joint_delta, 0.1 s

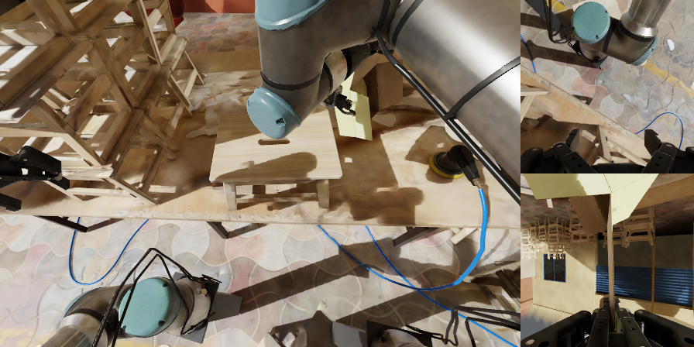R joints 120 -83 74 4 -209 176, 550 -97 558, 87 -50 3, 50 87 0, 6. L joints 109 -127 101 -66 -89 -21, 149 504 419, 3 3 -100, -64 77 0, 88. Camera 71 4 750, 50 20 -84, 22 -97 -10

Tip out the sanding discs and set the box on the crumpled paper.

R338423574546210540501
